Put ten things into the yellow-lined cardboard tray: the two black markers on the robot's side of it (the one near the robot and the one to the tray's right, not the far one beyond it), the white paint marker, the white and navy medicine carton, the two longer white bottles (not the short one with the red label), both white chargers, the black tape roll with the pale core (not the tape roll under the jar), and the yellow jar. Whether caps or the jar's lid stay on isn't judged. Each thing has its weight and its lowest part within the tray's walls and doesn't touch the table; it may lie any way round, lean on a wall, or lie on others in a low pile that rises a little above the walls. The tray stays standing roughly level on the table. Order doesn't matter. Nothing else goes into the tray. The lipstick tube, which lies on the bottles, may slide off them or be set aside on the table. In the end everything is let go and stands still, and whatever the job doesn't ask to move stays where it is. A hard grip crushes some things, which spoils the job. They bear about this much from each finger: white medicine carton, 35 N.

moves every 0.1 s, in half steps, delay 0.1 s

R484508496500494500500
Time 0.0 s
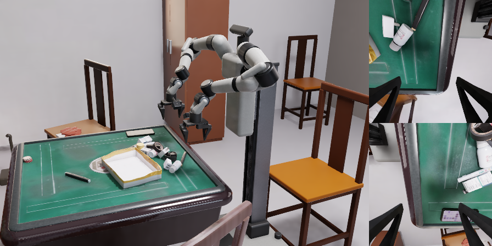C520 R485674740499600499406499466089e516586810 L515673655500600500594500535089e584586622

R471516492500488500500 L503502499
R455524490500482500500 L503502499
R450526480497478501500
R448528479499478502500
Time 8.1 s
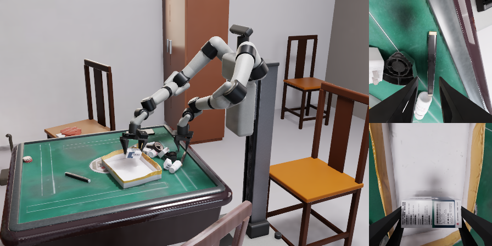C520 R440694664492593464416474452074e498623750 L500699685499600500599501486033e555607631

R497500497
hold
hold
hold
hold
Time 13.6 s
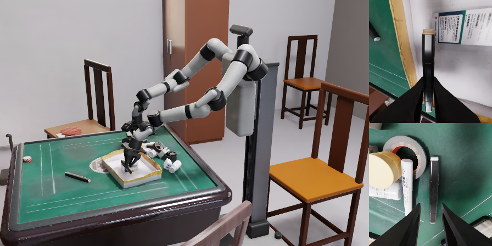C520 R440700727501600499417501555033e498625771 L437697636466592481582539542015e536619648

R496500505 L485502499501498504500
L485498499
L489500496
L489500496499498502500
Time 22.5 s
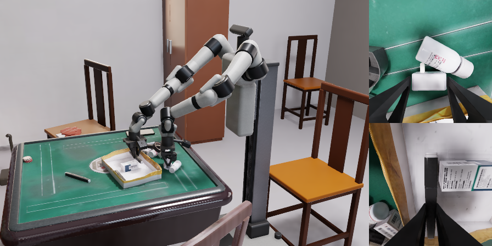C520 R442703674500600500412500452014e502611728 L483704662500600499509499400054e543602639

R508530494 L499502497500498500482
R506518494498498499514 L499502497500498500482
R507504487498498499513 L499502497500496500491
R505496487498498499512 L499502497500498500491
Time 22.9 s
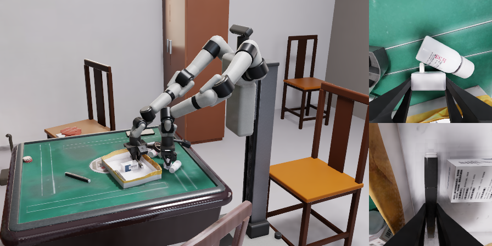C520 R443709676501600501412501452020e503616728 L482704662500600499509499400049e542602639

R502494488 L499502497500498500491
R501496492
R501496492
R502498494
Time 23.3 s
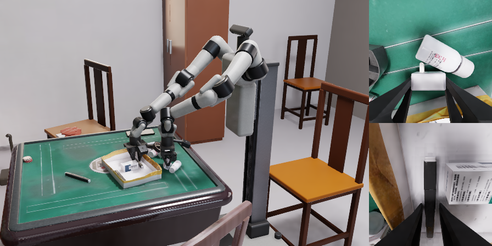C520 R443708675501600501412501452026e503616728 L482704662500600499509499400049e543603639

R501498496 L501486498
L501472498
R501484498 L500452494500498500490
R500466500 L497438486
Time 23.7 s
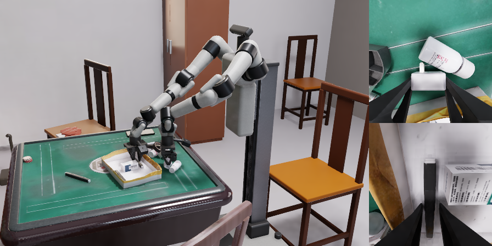C520 R444708674502600500413501451026e503615728 L483702663501600501511501401049e543601639

R487438506 L495446462497488501490
R481424517502502505500 L499462444497480501490
R476448525502504505500e483470534 L501478456497486501490
R475468546500492506525e470484572 L497480450497484501490
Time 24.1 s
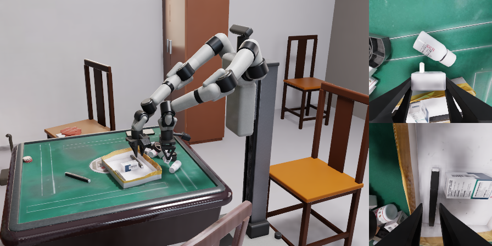C520 R446697672502600499414502449026e502606729 L483694656501600500519500402049e546596636

R488484568501478503525 L493478442500476500490
R488494593503474503515 L488474432499470502490
R479492594501474504500 L489474424497466501490
R483492588499472504500 L486478431497464501490
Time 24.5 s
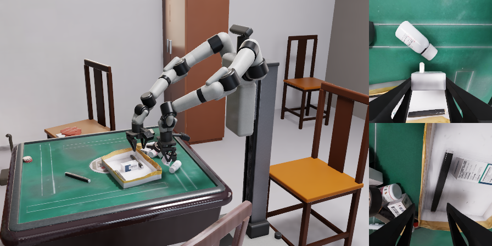C520 R445694682501600499424500435050e497602744 L482692646501600501536500407049e548594635

R490494581499472504500 L480480438499464502490
R492496580499472504500 L477484445499462502490
R492496582499472504500 L477490451499462502490
R489494583499472504500 L475494468500464500490
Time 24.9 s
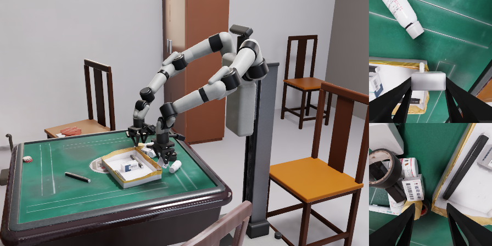C520 R446693695501600497441498419050e495598758 L478689633500600500559500420049e548593634

R489494583499472504500 L471496475500462500490
R489496554499484502500 L467500492500464500490
R491498526 L464500500502466501490
R495498507 L461498507502464501490
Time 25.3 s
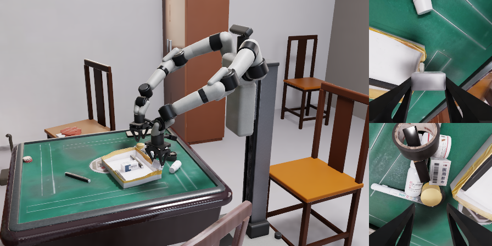C520 R445692708500600497454497411050e496595767 L472688627500600499579499439049e547595635

R497500503 L460500511500462500490
R497500503 L458502523500466500490
R497500503 L460502528502472501490
R495498502 L469502527502480501490
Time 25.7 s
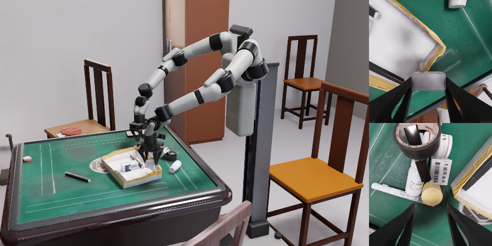C520 R445692708500600497454497411050e496595767 L465688629500600499592500462049e543597638

R495498502 L475502521502484501490
L479500516500486500490
L482500515500490500490
L483498517502492501490
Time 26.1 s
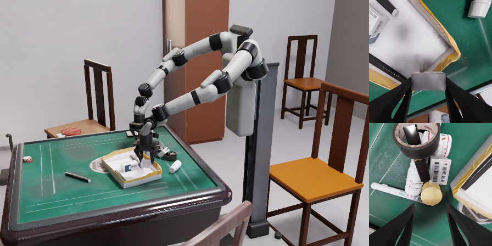C520 R445692708500600496454497411050e496595767 L460689632500600499596500473049e540598640

L486500514502494501490
L490500511500494500490
L490500509500494500490
L490498511502494501490
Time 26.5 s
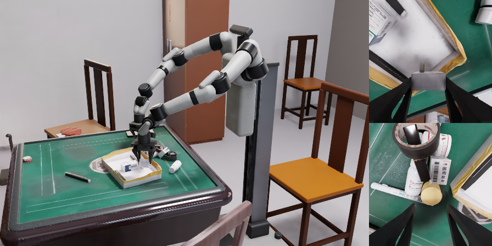C520 R445692708500600496454497411050e496595767 L458689634500600499598500478049e539599641

L490498511502494501490
L493498508
L496498505
L497498503
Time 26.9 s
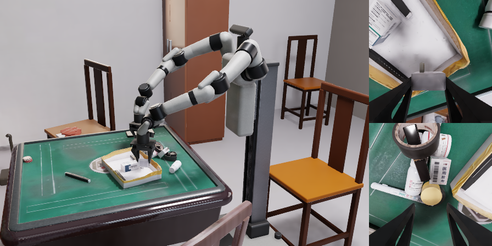C520 R445692708500600496454497411050e496595767 L457690635500600499598500481049e538600642

L497496503
L497496503
L496496505
L496496505
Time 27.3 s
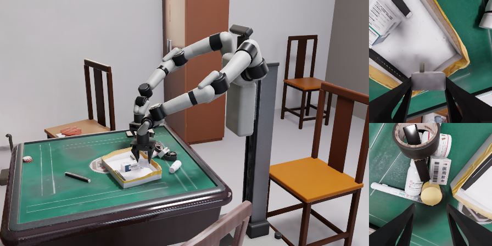C520 R445692708500600496454497411050e496595767 L457690635500600500598500481049e538600642

L497498501
L497498501
hold
hold
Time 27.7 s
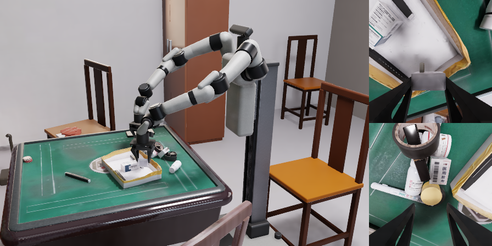C520 R445692708500600496454497411050e496595767 L456689635500600500598500481049e538600643

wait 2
L497512501
L492526504
R501514498502508501500 L491542507
R499530497502518501500 L496554511
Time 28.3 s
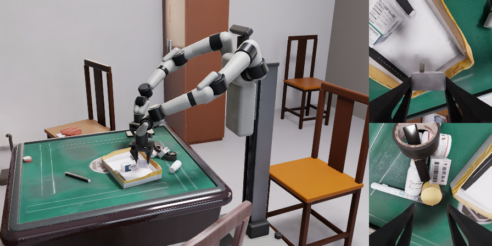C520 R444692708499600496454497411050e495595767 L455692635500600499598500482049e536602644

R501538496500514500500 L499550510
R508544494499506497500 L499542508
R503534499 L498530506
R500528500 L498526506
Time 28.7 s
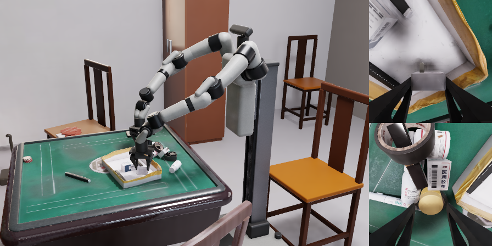C520 R445699708499600497448497415050e495598765 L455700635500600499598499482049e533607648

R499514497500502500491 L498516506500502500514
R499506497500500500491 L499508504500502500513
R499502497500500500482 L499502504499502502510
R499502497500500500482
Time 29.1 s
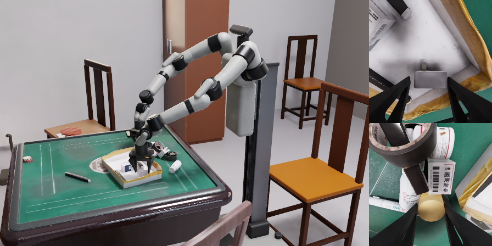C520 R445701708499600497447497415040e495600764 L455702636500600499598499481059e532608650

R501502498500500500482
R501502498500500500491
R501502498500500500491
R499484497500500500491 L500484500
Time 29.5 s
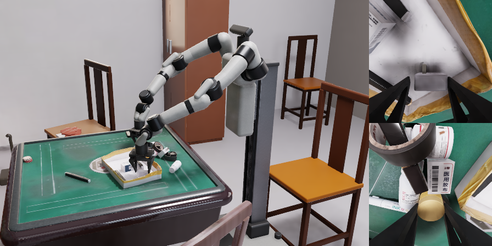C520 R444701707499600497447497415039e495600764 L455703636500600499598500481059e533608649

R496468499 L499468502
R492444497499502502490 L511456504
R491426495 L521444506500502500500
R480446478493510508490 L543464516498506499500
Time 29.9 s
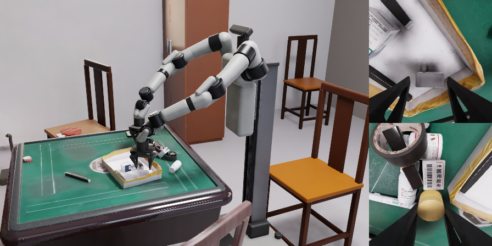C520 R444694705499600495448495415039e495597764 L456698639499600501598501480059e536605645

R472472460486516514490 L556482516498508499500
R473490444482516515490 L560496524498508499492
R478496437482514515490 L558496521498506499492
R480498427479512516490 L554494526500508500494
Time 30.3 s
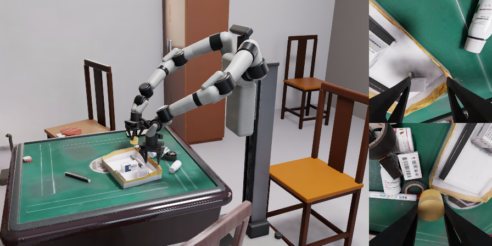C520 R438688698488598487441483421039e495595764 L467695645501600500597499474055e544598637

R478500431482514515490 L553492525499508502500
R472510441484516515490 L554496526500508500500
R470514440482516515490 L556498528500508500500
R478518443483512513490 L551500525500506500500
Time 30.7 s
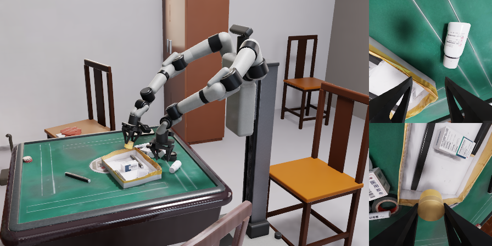C520 R432689684475594476436466431039e495600758 L478695651500600500595500468052e551594633

R485518452488510510490 L543502522500506500500
R486514463490510509490 L533504514498504499500
R491506478494506506490 L519502507
R493504483494504504490 L514502507499504502500
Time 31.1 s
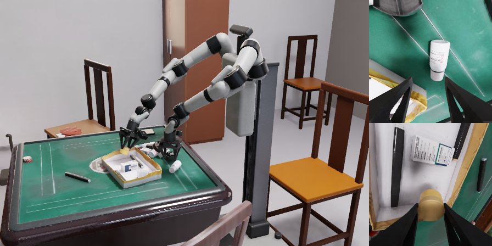C520 R429692675467589470435455439039e496606751 L486696656501600501594499465052e554591631

R488504485496506505490 L517502506
R488506485496506505490 L521504507
R493504483494504504490e503518491 L515502505498502499500
R494502487497504503490 L509500503
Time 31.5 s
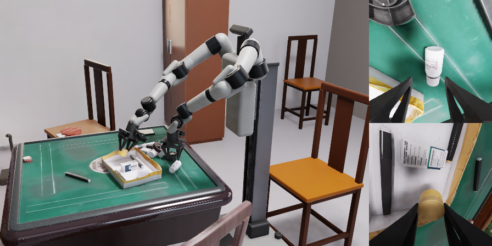C520 R427693672464587468434451442039e496609748 L489696658500600501593500463052e556591631

R494504492497504503490 L509500503
R498504489 L512502502500502500500
R495502490497504503490 L512502502
R493502491 L512502502500504500500
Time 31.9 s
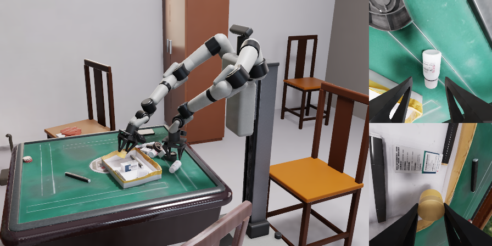C520 R427693670462586466434449445039e497611747 L491697659500600501593500463052e556590631

R495500496 L508500503
R499500497
hold
hold
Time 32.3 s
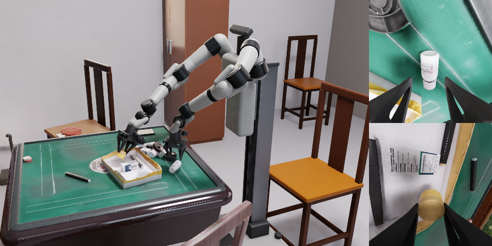C520 R426694669461586467434448446039e497611744 L492697659500600501592500462052e557590631

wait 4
R490496486
R481496470499500502490
R487508459 L501518498
R498520453 L499536496503498499500
R509538469 L501550496
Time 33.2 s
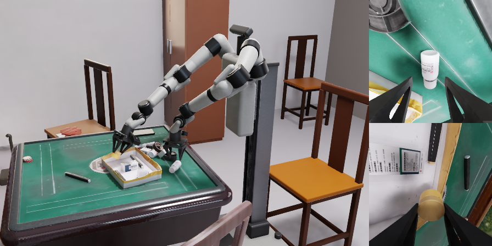C520 R420693665457584466435446447039e499612737 L491697658499600500592501461052e556591631

R518548485 L505556504
R518548496 L500542511
R509536499 L497532508
R505518498499498497514 L494518504502500501491
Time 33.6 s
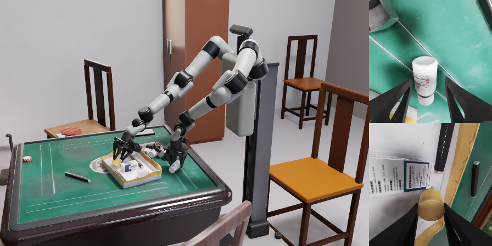C520 R421702664459585467434447446039e502618731 L493706657501600501592499462052e555596631

R507504492499498497514 L497508503502500501491
R507500492501498498511 L497502503502500501482
R504498495 L495502502500498500482
R504498495 L496502501500498500482
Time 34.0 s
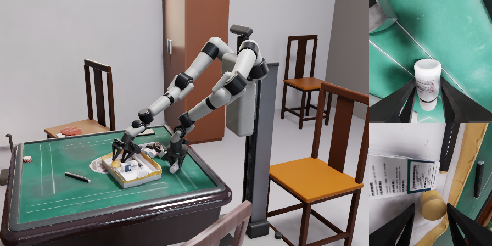C520 R421703663459585467434447446050e502621732 L493708658501600501592500461036e554597631

R503498497 L497502503501498498482
L499502502501500498491
L500502500500500500491
R506486506 L501502498500498500491
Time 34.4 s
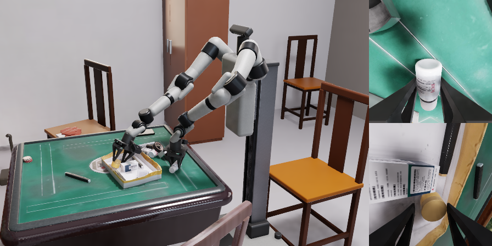C520 R422703663459585467434448446051e502620732 L492708658500600502592500461034e554597631

R510470512
R500450536498512499500 L502486501
R488444564498526495500e472450573 L502470501
R493462585500534489491e467470592 L492448497500498500490
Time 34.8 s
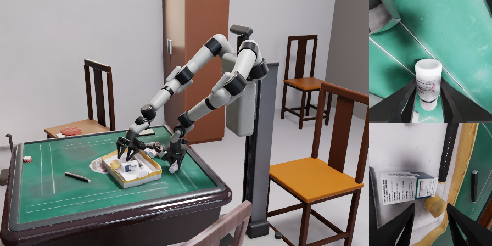C520 R428697662463586465431450449051e501611733 L492707659501600502592500462034e554597631

R504480584499536485491 L479430488497494503490
R510490580500536483483 L457436478495484509490
R513490575498536482489 L442450477494480511490
R515488571497534484495 L440468476495478509490
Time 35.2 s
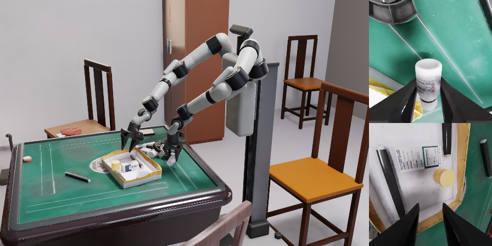C520 R431693675467590473415459468034e496607748 L487697657498600501595502468034e555592631

R510486572497536486500 L438474478495476509490
R512494574497536484500 L433480480494474511490
R512500574498536482500 L434488483495476509490
R512504572498536482500 L436494483495476509490
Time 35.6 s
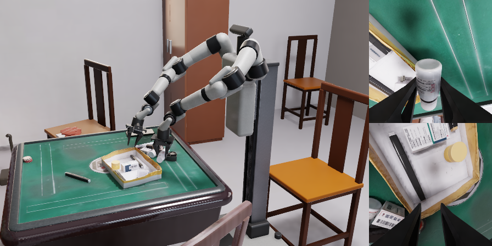C520 R436691687473594477405471490030e495605758 L474691651491599495599509485034e552593633

R515508571497536484500 L438498482495476509490
R519512571498536482500 L438502484497476509490
R520512573499536480500 L433504485497476509490
R519510573498536482500 L436508483495476509490
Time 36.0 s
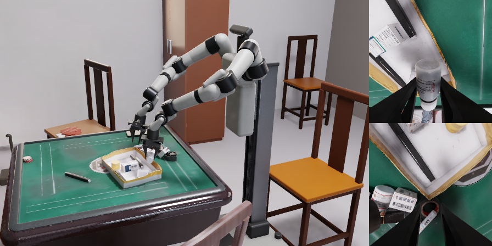C520 R441692699481596480402484514030e495606767 L461691646486598490599515503034e545598637

R519510573498536482500 L435508485494476511490
R522514574499536480500 L435508487494476511490
R522512574500536481500e511526551 L433508486494476511490
R512508549501522490500e509520533 L458506498497488508490
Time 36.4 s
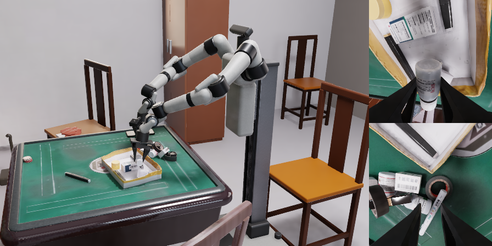C520 R445693711490598480408498538030e496608775 L448692641482597482595521521034e537604644

R512512543501518492500 L463506502498490506490
R517510540500520489500 L458502493497488508490
R515508548500522487500 L459502490497486508490
R505506540502516494500 L471502503498494506490
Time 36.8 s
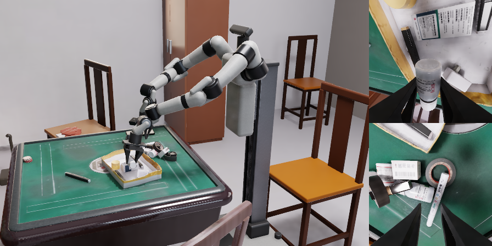C520 R449694717495598480414506551030e498611781 L440693638480596478592526530034e531607652

R506506530502512494500 L487502508
R508504524500512494500 L494500506
R505504527502512494500 L496496499
R503504529503510497500 L496496499
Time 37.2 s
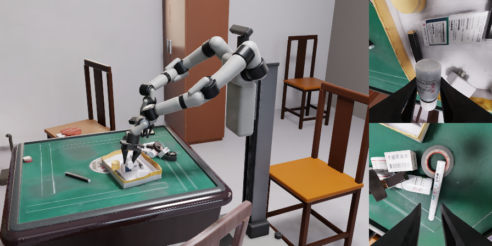C520 R450695722498598479419511558030e499612784 L438694639479595478591527532034e529608655

R505504523501508496500 L496496499
R503504520501508496500 L496496499
R501502522501508496500 L496496499
R503502520503506497500 L498498499
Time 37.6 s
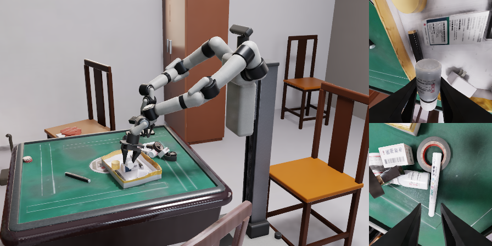C520 R451695724500598478422513562030e499613786 L438694639479595478591527532034e529608655

R503504522503506497500
R500502517
R500502513
R499500510
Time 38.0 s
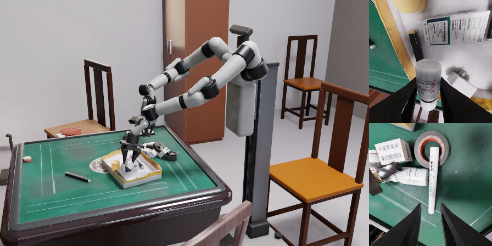C520 R452695726501598479424515564030e500613787 L438694639479595477591528531034e529608655

R499500508
R499500508
R499500508
R500500506
hold
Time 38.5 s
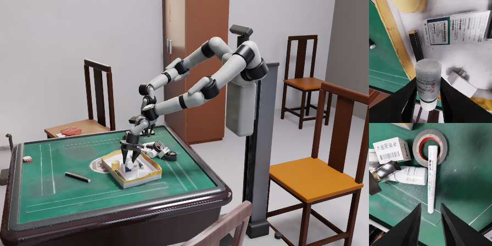C520 R452695727501598479424514564030e500613787 L438694639479595477591528531034e529608655

hold
hold
R504520501499504502500 L497516497
R508540503497508503500 L491534495
R509556499497506501500 L498550499
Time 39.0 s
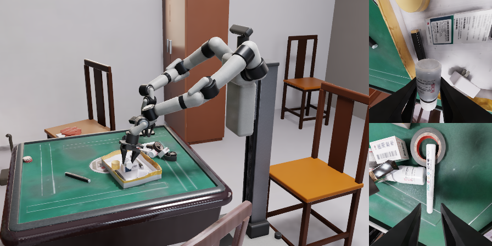C520 R452697727499598479426513565030e500614787 L436694637478595477591529531034e528609657

R506556494 L504558512
R500544489 L503548516
R503532480 L502538513
R504518484498500499491 L500522511503500499514
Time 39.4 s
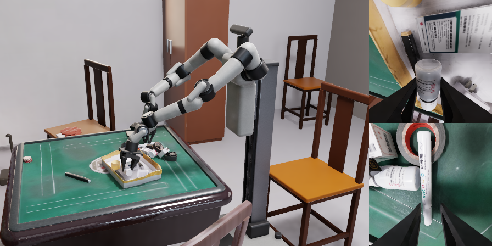C520 R452706728498598480427512567030e501619787 L436703637478595476591529531034e525613662

R503510492498500499491 L506512508503498497513
R502506494498500499482 L506506508503500497510
R499504496497500501485 L504504506
R499504496498500499488 L503504503
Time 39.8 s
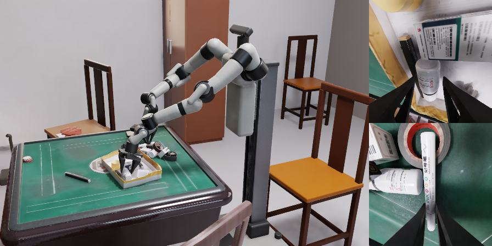C520 R453707727498598479427513567015e501620786 L435704638477595477590529531045e525615663

R501504496500498500490 L504504501
R501504498500500500494 L503504503
R501502498500500500494 L502504505
R503502497500500500494 L504486506
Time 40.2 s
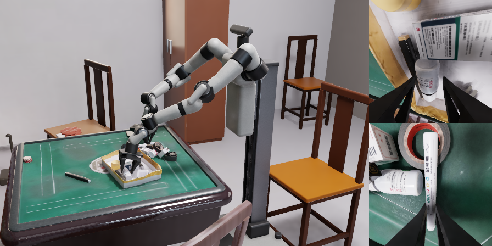C520 R452707726498598479427513567013e501620786 L436704638478595477591528531045e525615663

R503502499 L507468509
R503488499 L505438493
R503474499 L495408473494496506500
R499476502 L492430474494498506500
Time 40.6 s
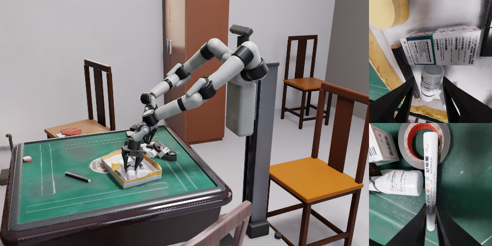C520 R453707726498598478427514567013e501619786 L439700642481596480592525532045e527610661

R496460499502494501490 L516460467499500502540
R492444499503490503490 L540476455503500497540
R486444480502478505490 L555480437505498493532
R482458466505468504490 L555478430502496494513
